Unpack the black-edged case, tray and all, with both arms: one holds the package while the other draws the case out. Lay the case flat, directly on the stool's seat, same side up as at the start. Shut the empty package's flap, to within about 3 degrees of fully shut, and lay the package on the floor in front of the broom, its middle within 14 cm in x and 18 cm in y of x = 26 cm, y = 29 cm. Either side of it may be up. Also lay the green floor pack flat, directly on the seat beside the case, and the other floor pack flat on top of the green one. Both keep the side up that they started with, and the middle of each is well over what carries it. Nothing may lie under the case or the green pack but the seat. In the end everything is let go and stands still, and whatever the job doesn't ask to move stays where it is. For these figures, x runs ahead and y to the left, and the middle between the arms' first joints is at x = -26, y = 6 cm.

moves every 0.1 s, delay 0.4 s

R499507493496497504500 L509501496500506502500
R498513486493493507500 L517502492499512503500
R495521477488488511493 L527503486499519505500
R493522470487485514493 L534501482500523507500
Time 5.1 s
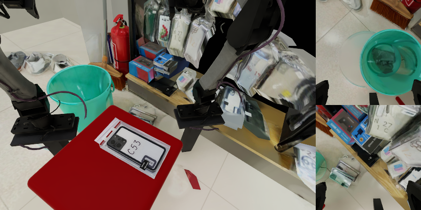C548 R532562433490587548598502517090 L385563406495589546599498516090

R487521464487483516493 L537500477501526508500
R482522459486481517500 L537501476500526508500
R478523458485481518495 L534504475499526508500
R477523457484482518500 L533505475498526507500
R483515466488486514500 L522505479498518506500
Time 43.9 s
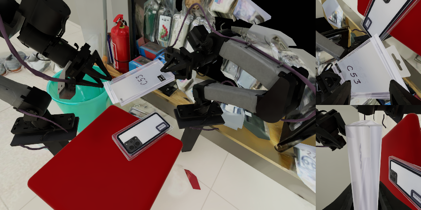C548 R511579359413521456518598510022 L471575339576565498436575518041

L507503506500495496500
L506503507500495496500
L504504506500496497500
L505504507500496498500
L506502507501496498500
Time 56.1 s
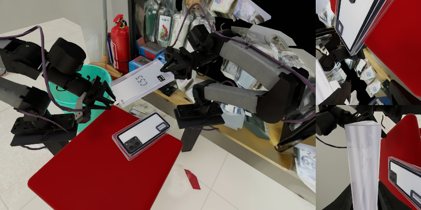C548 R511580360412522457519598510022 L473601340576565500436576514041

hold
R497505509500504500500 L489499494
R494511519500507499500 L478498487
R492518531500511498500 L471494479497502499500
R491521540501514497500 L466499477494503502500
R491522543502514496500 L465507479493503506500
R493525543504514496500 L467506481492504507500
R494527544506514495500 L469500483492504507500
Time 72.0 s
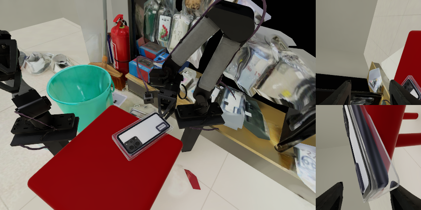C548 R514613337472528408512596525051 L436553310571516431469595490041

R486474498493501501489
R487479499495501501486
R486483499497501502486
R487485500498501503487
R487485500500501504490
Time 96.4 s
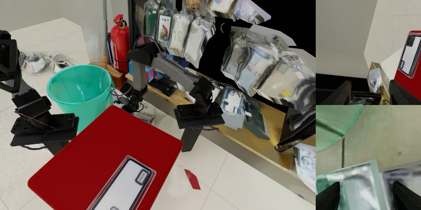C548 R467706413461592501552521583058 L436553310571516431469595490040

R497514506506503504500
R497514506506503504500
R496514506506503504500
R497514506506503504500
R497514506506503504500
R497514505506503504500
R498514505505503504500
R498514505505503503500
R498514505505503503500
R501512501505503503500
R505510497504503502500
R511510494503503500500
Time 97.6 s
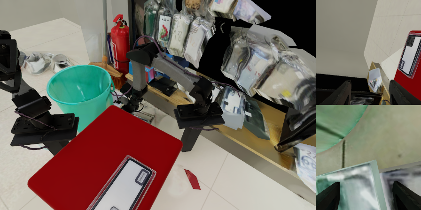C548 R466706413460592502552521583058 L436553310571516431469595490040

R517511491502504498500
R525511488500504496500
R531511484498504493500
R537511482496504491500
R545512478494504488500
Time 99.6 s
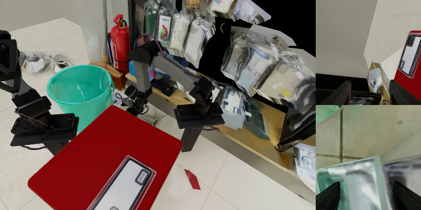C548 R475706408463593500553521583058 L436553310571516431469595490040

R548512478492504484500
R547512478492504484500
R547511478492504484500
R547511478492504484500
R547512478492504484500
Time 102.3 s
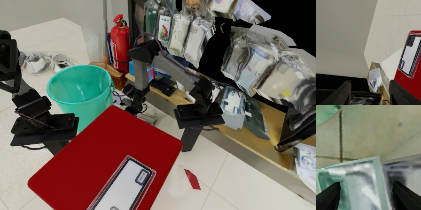C548 R473705409466594498553521582058 L436553310571516431469595490040

R489509512506504505500
R489509511506504505500
R491511510505504505500
R493514509505503504500
R494514508505503504500
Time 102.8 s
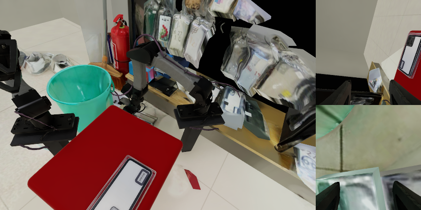C548 R470706411465594499553521582058 L436553310571516431469595490040

R496514507505503504500
R498513506505503503500
R498513506505503503500
R498513506505503503500
R498513506505503503500
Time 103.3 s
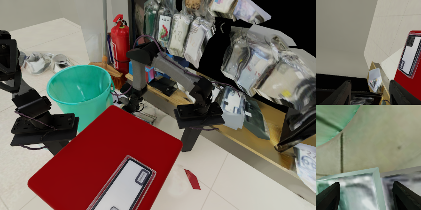C548 R468706412463593500553521582058 L436553310571516431469595490040

R498513506505503503500
R498513506505503503500
R498513506505503504500
R498513505504503504500
R498513505504503503500
R498513506505503503500
R498514506505503503500
R498514506505503503500
R501500502502502501500
R504487498499500499500
R503482499502501502500
R500477502505502505500
R492477509508504511500
R479476518512505516500
R472477523513505517500
R468478526514505518500
R468481527513506517500
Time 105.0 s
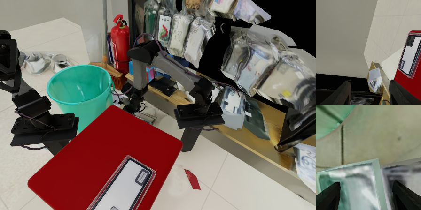C548 R472705410466594499554521582058 L436553310571516431469595490040

R471484525512506516500
R474488523511506514500
R477489521510505512500
R476488522510505512500
R475488523510505512500
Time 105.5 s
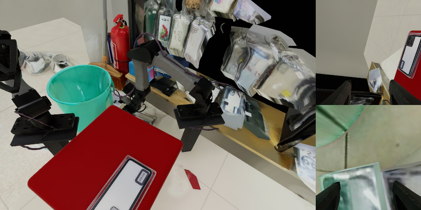C548 R469703412457590504553522582058 L436553310571516431469595490040

R475489524510505512500
R477489522510505511500
R480488520509505510500
R483488518508505509500
R484488517508505508500
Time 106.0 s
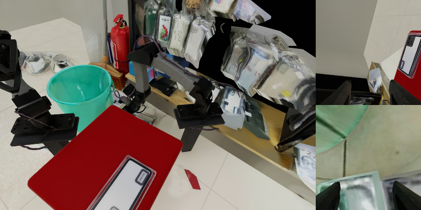C548 R467705413454588506553522582058 L436553310571516431469595490040

R485488517508505508500
R485488517508505508500
R485489516507504508500
R486489513506503507500
R487490510505501506500
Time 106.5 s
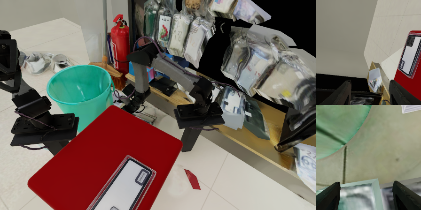C548 R465705414452587508553522582058 L436553310571516431469595490040

R489491507504500505500
R491493504502500504500
R494495502
R496497500
R498498500
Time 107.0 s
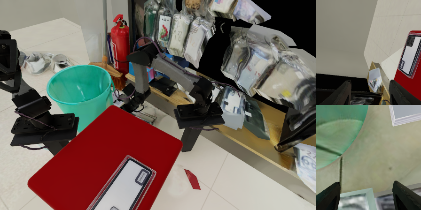C548 R464704417449585514555519581058 L436553310571516431469595490040

R499498499
R499498499
R499498499
hold
hold
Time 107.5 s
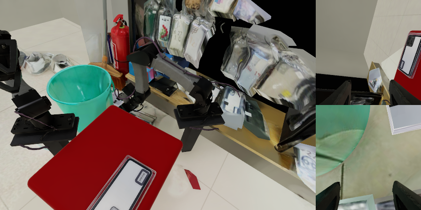C548 R462703418447583516555519581058 L436553310571516431469595490040

hold
R499506500
R498513501
R498518501
R504525498
R510526494498499496500
R511523493498499497500
R510516494499500497500
R510512494499500497500
R514510493498501496500
R518510491497502495500
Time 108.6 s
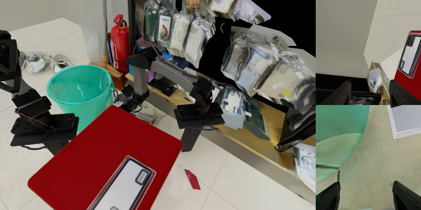C548 R460707419446583517555519581058 L436553310571516431469595490040

R526510488496504494500
R532510485495505492500
R537509483494506490500
R539509482494507489500
R542509481493506488500
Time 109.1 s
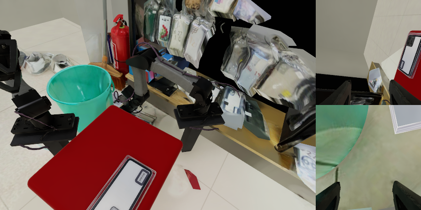C548 R461708419447583516555520581058 L436553310571516431469595490040

R541509482493505488500
R535509485494504489500
R534508486494503489500
R533508487494503489500
R535508486494503489500
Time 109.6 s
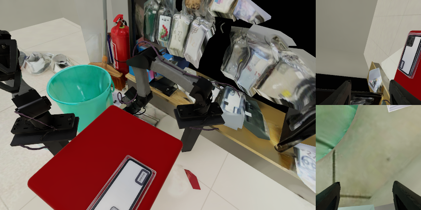C548 R468708415450585516559520578058 L436553310571516431469595490040

R532508488494502490500
R531508488495502490500
R531508488495502490500
R532508487495502490500
R532508487495502490500
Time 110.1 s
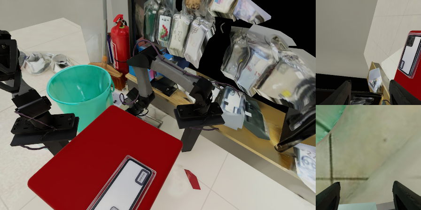C548 R472708413453587515561520577058 L436553310571516431469595490040

R530508488495502490500
R528507490495502491500
R526507491495502491500
R525507491495502491500
R525507491495502491500
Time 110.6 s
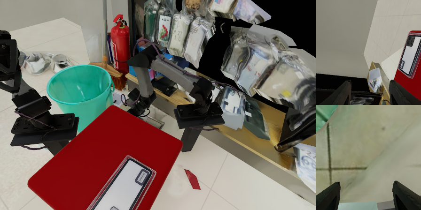C548 R475708411455588514561520577058 L436553310571516431469595490040

R524507492496502491500
R522506493496502492500
R518506495497501493500
R514506496497501495500
R510505496498501496500
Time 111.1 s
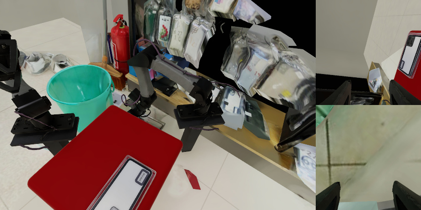C548 R476708410456589513561519576058 L436553310571516431469595490040

R508504496499500497500
R506504497
R505503497
R504503497
R504503497
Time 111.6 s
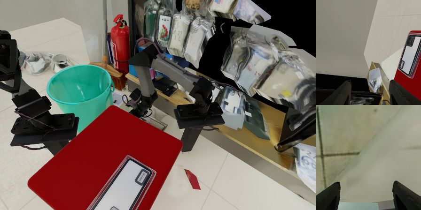C548 R480709410460591512563519575058 L436553310571516431469595490040

R503502497
R503502497
R502502498
R501502498
R501502498
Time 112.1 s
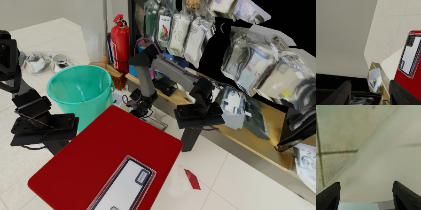C548 R481709409461591512564518575058 L436553310571516431469595490040

R500501499
R500501499
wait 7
R500492499
R500483499
R498473496500500502500
R491465496502500504500
R479462493504500507493
R468463493506500511493
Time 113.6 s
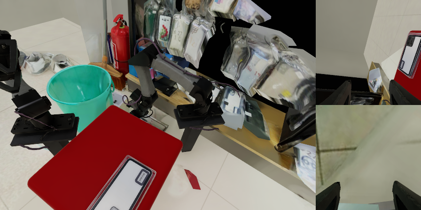C548 R482709409462592511564517575058 L436553310571516431469595490040

R463467497507501512486
R467473501508502513486
R468476507509503514486
R467476508509503515486
R466477509508503515486
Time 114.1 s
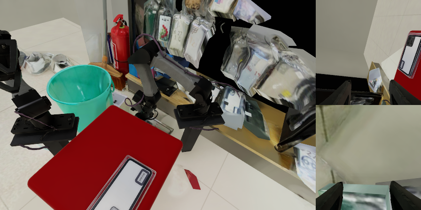C548 R491705398472596504564516575049 L436553310571516431469595490040

R463478512508502516486
R461480515508502516486
R461482515508502516488
R464484512508502515494
R467486510508502515500
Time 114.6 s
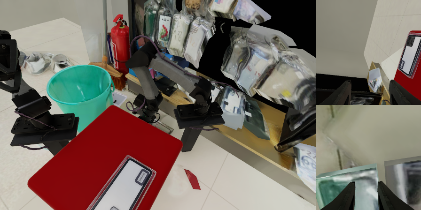C548 R495704392474597504565514575022 L436553310571516431469595490040

R471488509507501514500
R472489510507501513500
R472488511507502512500
R470487512507502513500
R469487513506501513500
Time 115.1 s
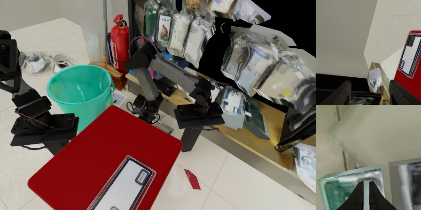C548 R494704391471596505565515575006 L436553310571516431469595490040

R470487513506501513500
R471487513506501512500
R472488512506501511500
R476489511505501510500
R479490509504501509500
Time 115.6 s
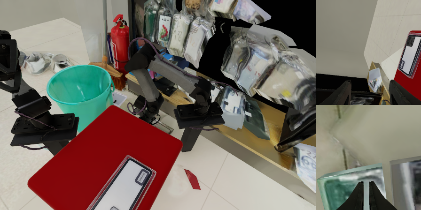C548 R494704390471595506565515575006 L436553310571516431469595490040

R482492507503500507500
R487494505502500505500
R491495503501500503500
R494496502
R496497502
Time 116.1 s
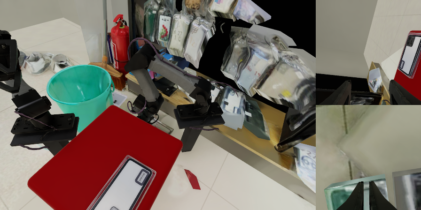C548 R490703392464593510565517574006 L436553310571516431469595490040

R496497501
R497497501
R497498501
R498498501
hold
R502501499
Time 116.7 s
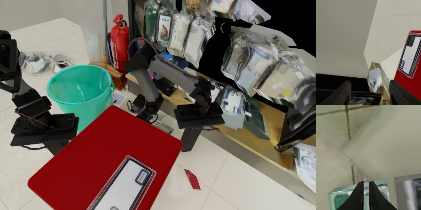C548 R488702393462592511564518574006 L436553310571516431469595490040

R502501499
R502501499
R502501499
R502501499
R502501499
hold
R505501495501492498509
R508501490503485497509
R511501486504478496514
R514502483504474495509
R516502481504472495514
